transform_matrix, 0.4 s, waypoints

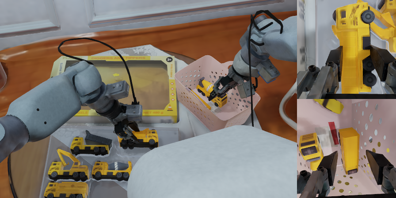R 574 -348 119, 16 33 -93, -31 91 27, 44. L 527 -61 88, -17 -43 -89, -94 35 1, 37. Camera -49 97 1043, 58 -20 -79, -32 -95 0
right matrix: -0.938 -0.307 0.160 0.574 -0.243 0.913 0.327 -0.348 -0.247 0.268 -0.931 0.119; gripper: 0.044
left matrix: -0.309 -0.936 -0.165 0.527 -0.833 0.351 -0.427 -0.061 0.458 0.006 -0.889 0.088; gripper: 0.037

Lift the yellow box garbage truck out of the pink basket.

right matrix: -0.937 -0.308 0.162 0.576 -0.244 0.914 0.324 -0.348 -0.248 0.265 -0.932 0.114
left matrix: -0.313 -0.937 -0.156 0.527 -0.841 0.350 -0.413 -0.060 0.441 0.002 -0.897 0.085; gripper: 0.000
